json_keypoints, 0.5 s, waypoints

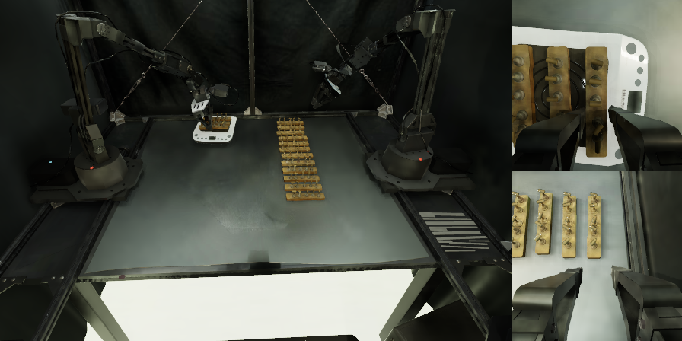R 363 -251 89, 2 64 -77, 100 -3 0, 27. L 264 166 55, 0 -31 -95, -100 2 -1, 22. Camera -696 24 588, 79 -3 -62, -4 -100 -1
{"right": {"points": [360.9, -327.6, 181.4, 339.6, -250.2, 89.1, 386.9, -251.7, 89.1]}, "left": {"points": [264.1, 203.6, 169.3, 243.2, 166.5, 55.1, 285.4, 165.8, 55.4]}}

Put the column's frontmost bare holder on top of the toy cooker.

{"right": {"points": [361.2, -327.7, 181.5, 340.3, -250.6, 88.9, 387.1, -251.7, 89.3]}, "left": {"points": [265.5, 202.2, 165.8, 236.6, 166.5, 51.3, 293.8, 165.2, 51.5]}}
